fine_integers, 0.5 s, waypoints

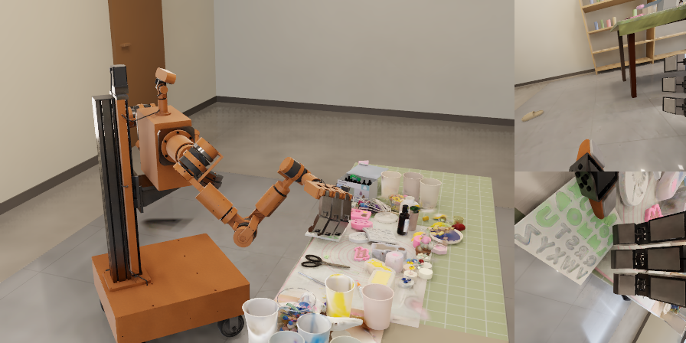R 358 -875 18, -10 -2 -100, 88 47 -9, 28, tips -132 -58 126, -127 -88 123, -105 -117 124, -83 -142 111. L 425 432 -219, 93 -2 -36, 10 -95 31, 121, tips -132 37 143, -216 178 107, -192 209 105, -162 233 94. Base. Camera -613 -2297 860, 40 85 -34, 90 -43 0
35789,-87515,1792,-15846,-26265,1018,2822,-13245,-5827,12643,-12666,-8826,12349,-10520,-11694,12432,-8290,-14165,11118,42511,43217,-21857,24085,3788,16419,12100,-13162,3743,14321,-21611,17761,10703,-19175,20904,10452,-16159,23304,9350,0,0,0

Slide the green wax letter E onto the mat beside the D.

34012,-89523,1752,-15829,-26283,1015,2718,-13230,-5843,12631,-12655,-8818,12353,-10518,-11692,12431,-8211,-14090,11100,42512,43224,-21848,24066,3806,16427,12100,-13143,3748,14323,-21586,17744,10727,-19066,20818,10558,-16059,23219,9449,-1,0,2
